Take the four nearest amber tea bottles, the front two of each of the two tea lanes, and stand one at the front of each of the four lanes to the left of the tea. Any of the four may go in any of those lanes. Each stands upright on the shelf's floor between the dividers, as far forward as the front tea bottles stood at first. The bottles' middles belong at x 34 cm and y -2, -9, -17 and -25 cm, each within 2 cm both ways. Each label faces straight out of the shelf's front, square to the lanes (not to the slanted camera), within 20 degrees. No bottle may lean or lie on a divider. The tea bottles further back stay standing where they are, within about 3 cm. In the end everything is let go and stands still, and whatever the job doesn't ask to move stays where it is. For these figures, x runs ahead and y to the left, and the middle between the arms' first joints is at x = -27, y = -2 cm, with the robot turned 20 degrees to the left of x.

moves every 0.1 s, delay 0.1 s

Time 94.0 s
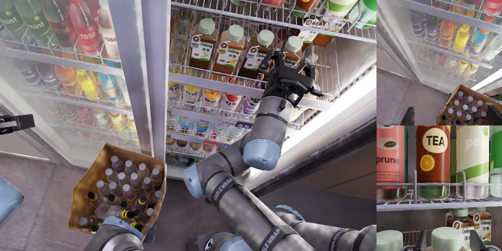C566 R577628363537491593593500463054 L411640308491587549598498520088

R494476483506500497500
R493465480508500497500
R495468483507500497500
R496474487506500498500
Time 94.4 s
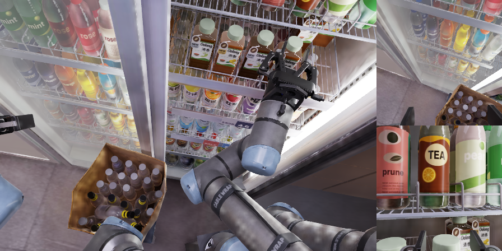C566 R576623359536487592593500463054 L411640308491587549598498520088

R498484491503500499500
R499491495
R500495497
R500497498
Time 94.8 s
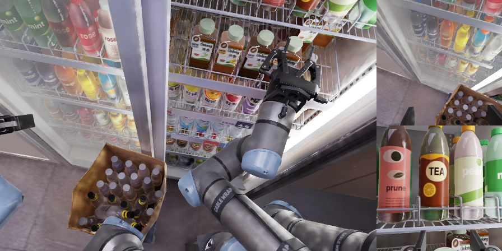C566 R575618357536483592593500463054 L411640308491587549598498520088

R500498499
hold
hold
hold
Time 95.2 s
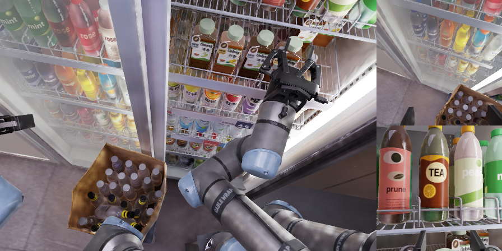C566 R575618357536483592593500463054 L411640308491587549598498520088

hold
hold
hold
hold
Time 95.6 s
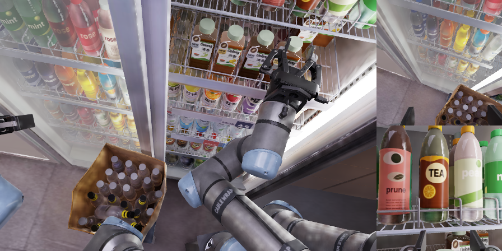C566 R575617357536483592593500463054 L411640308491587549598498520088

hold
hold
hold
hold
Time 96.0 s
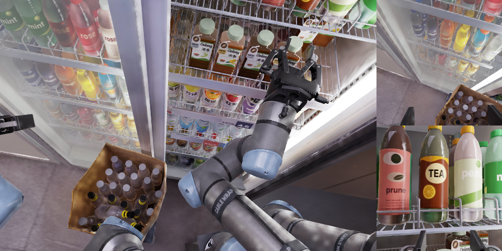C566 R575617357536483592593500463054 L411640308491587549598498520088

hold
hold
hold
hold
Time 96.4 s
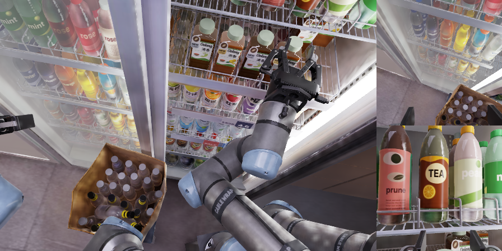C566 R575617357536483592593500463054 L411640308491587549598498520088

done
